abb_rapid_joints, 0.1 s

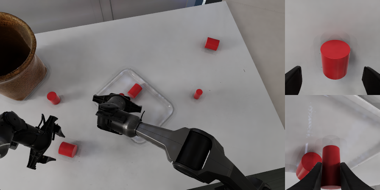R joints 53 132 -101 -37 57 -84, 402 14 56, 51 -19 -84, 42 90 6, 23. L joints 2 103 -58 -21 62 -49, 274 251 74, -14 -27 -95, 87 -49 1, 76. Camera 83 -1 901, 35 -7 -93, -20 -98 0
T_ROB_R: MoveAbsJ [53.4,132.1,-100.8,-37.2,56.7,-83.9], vmax, fine, tool0;
T_ROB_R: g_MoveTo 22.7;
T_ROB_L: MoveAbsJ [1.9,103.4,-57.7,-21.3,61.7,-48.6], vmax, fine, tool0;
T_ROB_L: g_MoveTo 75.9;

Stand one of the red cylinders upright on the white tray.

T_ROB_R: MoveAbsJ [53.7,132.8,-101.6,-39.2,59.1,-84.8], vmax, fine, tool0;
T_ROB_R: g_MoveTo 0.0;
T_ROB_L: MoveAbsJ [1.9,105.2,-58.9,-22.4,62.6,-49.7], vmax, fine, tool0;
T_ROB_L: g_MoveTo 74.8;
